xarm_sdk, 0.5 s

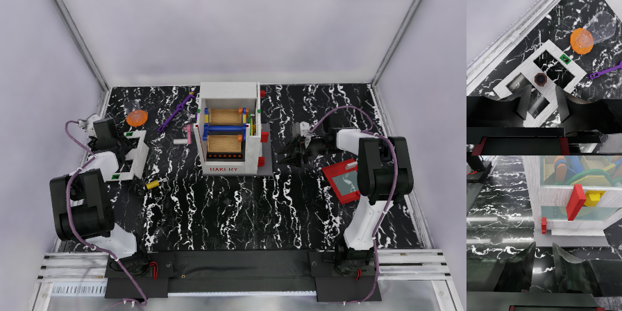R 336 -140 88, 4 97 -25, 100 -3 3, 34. L 376 428 82, 65 41 -64, 65 -74 18, 52. Camera -183 11 959, 52 1 -86, 0 -100 -1
right.set_servo_cartesian([336.0, -140.5, 88.3, 173.7, -75.2, 94.2])
right.set_gripper_position(337)
left.set_servo_cartesian([375.6, 427.8, 81.7, 164.5, -48.0, 52.9])
left.set_gripper_position(511)

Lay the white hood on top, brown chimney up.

right.set_servo_cartesian([336.0, -140.5, 88.3, 173.6, -75.2, 94.3])
right.set_gripper_position(343)
left.set_servo_cartesian([386.4, 436.2, 65.1, 163.6, -48.4, 53.1])
left.set_gripper_position(510)
